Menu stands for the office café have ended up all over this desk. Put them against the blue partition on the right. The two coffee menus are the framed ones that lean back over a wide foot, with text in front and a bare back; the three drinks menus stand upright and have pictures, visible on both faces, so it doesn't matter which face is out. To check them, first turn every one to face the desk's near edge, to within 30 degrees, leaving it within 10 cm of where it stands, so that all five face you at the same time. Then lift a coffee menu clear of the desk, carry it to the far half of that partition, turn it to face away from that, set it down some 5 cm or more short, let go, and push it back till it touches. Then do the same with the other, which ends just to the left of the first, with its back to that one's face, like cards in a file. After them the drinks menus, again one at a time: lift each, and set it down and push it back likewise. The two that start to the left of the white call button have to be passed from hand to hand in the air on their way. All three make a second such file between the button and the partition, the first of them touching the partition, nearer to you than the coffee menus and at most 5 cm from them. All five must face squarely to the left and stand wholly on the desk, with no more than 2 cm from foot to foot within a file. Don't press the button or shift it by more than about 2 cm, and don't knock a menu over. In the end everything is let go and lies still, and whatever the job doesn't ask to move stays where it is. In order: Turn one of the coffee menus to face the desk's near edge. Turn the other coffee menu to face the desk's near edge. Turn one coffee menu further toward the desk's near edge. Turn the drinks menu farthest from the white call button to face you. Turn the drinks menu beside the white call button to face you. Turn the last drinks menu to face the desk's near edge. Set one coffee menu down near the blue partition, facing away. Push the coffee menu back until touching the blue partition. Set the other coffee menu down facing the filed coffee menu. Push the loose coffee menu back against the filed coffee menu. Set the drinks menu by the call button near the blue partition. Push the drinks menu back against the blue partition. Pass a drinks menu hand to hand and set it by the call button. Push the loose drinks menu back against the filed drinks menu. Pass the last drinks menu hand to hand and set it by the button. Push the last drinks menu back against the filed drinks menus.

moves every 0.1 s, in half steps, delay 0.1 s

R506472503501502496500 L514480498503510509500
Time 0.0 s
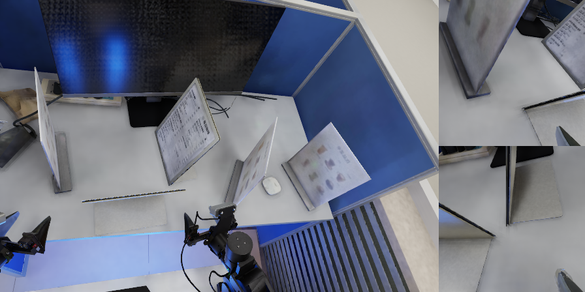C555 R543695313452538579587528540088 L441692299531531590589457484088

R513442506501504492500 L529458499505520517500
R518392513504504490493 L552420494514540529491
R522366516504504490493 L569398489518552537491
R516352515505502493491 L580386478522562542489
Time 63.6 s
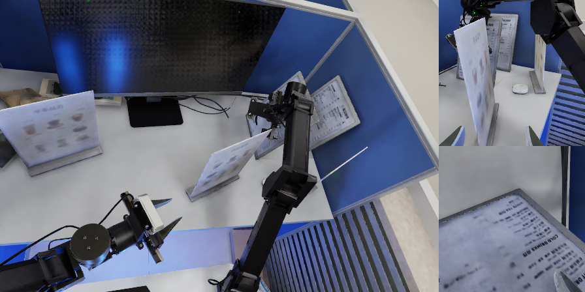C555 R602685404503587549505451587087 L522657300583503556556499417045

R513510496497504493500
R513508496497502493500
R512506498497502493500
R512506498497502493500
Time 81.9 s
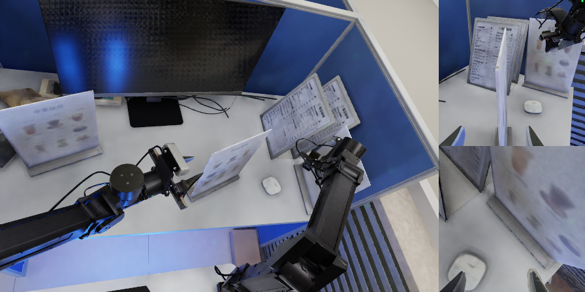C555 R636673349548578541574490434049 L533653328585503553553494415045

R511634518517584497500
R511628508520580491500
R508626499520576489500
R505598493516558490500
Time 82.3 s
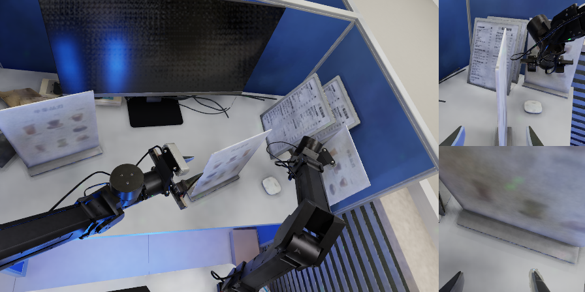C555 R639695354570568522534496406050 L533653328585503553553494415045

R502574488511544492500
R499542484505524497500
R493528483496510501500
R493518483493502505500
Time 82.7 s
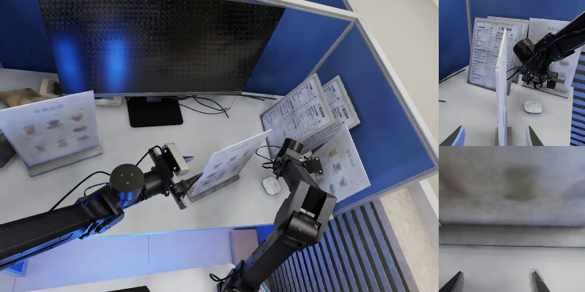C555 R640702355576563514516503401050 L533653328585503553553494415045

R491520482491502505500
R491522482491500505500
R491520482489500504500
R491522482489500506500
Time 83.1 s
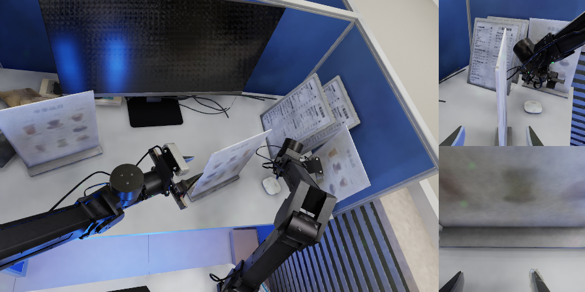C555 R640701355577562515516504401050 L533653328585503553553494415045

R491522480489500506500
R491522480489500506500
R489522480489500506500
R489522480489500506500
R491522480489500506500
R491522480489500506500
R489522480489500506500
R489522480489500506500
R491522480489500506500
R491522480489500506500
R489522480489500506500
R489522480489500506500
R491522480489500506500
R491522480489500506500
R489522480489500506500
R489522480489500506500
R489522480489500506500
R491522480489500506500
R499544467482500509500
R507562457480500511500
